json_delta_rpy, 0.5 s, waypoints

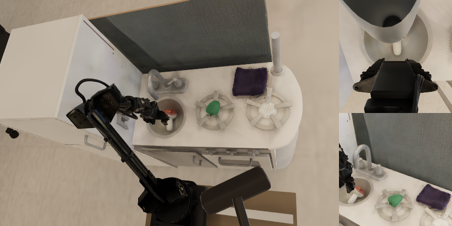R 253 150 43, 1 1 -100, -2 -100 -1, 41. Camera 3 -244 845, 30 39 -87, 13 -92 -37

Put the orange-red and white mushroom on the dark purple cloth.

{"arm": {"position": {"x": -3.7, "y": -3.1, "z": -12.6}, "rotation": {"roll": 0.0, "pitch": 0.6, "yaw": 1.0}, "grip": 0.81}}
